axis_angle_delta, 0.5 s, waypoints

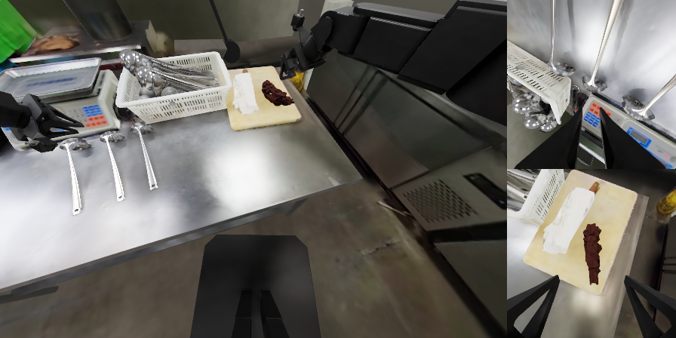R 766 -111 177, 47 32 -82, 58 -81 1, 99. L 530 563 126, 51 -14 -85, -53 73 -44, 25. Base. Camera 215 24 437, 50 0 -86, 1 -100 1

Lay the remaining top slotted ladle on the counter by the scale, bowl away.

right position: 0.0 0.0 0.0; rotation: -0.90 0.44 0.04 0.1; gripper: 10.0
left position: 8.5 -9.7 5.1; rotation: -0.28 -0.53 0.80 31.3; gripper: 2.6
base: 0.0 0.0 0.1
